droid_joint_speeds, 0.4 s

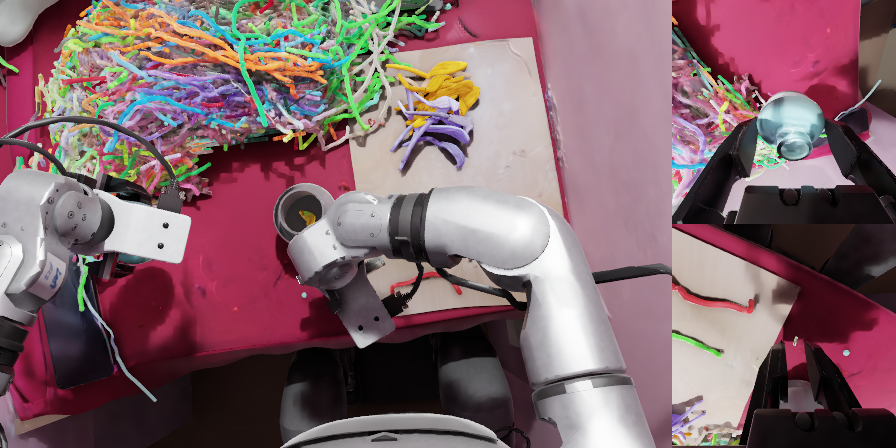R joints -84 -10 91 20 -19 -36 68, 181 31 21, -12 -6 -99, -41 91 -1, 19. L joints -101 92 -101 -7 -11 5 -73, 253 257 133, -1 1 -100, -96 29 1, 67. Camera 156 -17 718, 14 8 -99, -10 -99 -10

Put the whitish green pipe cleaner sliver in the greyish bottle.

[0.05, 0.02, 0.02, 0.02, -0.04, 0.06, -0.03, 0.77, 0.00, 0.00, 0.00, 0.00, 0.00, 0.00, 0.00, 0.31]
